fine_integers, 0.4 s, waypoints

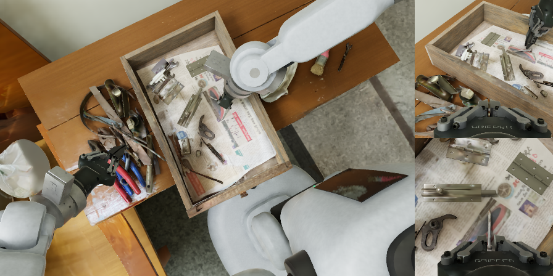R 389 38 36, 14 11 -98, 58 -82 -1, 11. L 369 325 146, 36 -61 -71, -86 -51 0, 4. Camera 179 198 906, 15 -8 -99, -47 -88 0
38873,3809,3605,-29262,-9327,-2594,1144,36950,32455,14640,22566,-12938,9309,367

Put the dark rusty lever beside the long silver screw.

37131,7034,6781,-29426,-8242,-3723,2240,36952,32453,14640,22582,-12933,9301,396
